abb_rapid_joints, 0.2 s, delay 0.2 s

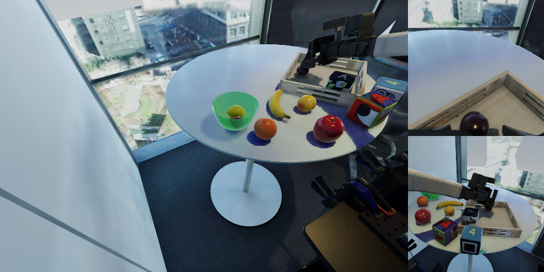R joints -16 140 117 0 -12 -6, 658 -160 71, 92 -5 -38, -5 -100 1, 73. Camera 143 546 447, 66 -24 -71, -42 -90 -8
MoveAbsJ [-16.4,140.0,117.4,-0.3,-12.2,-5.7], vmax, fine, tool0;
g_MoveTo 73.3;

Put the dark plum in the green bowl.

MoveAbsJ [-16.0,147.7,126.8,-3.5,-11.9,-5.6], vmax, fine, tool0;
